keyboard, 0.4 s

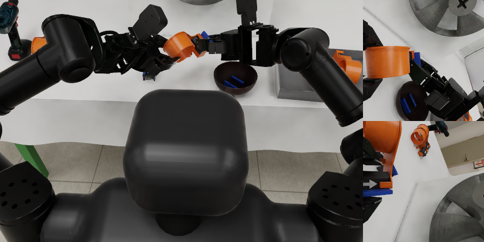R 60 547 820, -69 33 65, 72 21 66, 50. L -39 535 752, 61 43 66, 50 44 -75, 47. Camera 685, -1 74 68, 100 2 0

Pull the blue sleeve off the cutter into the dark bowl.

R> d14 r13 w12 x15 L> x44
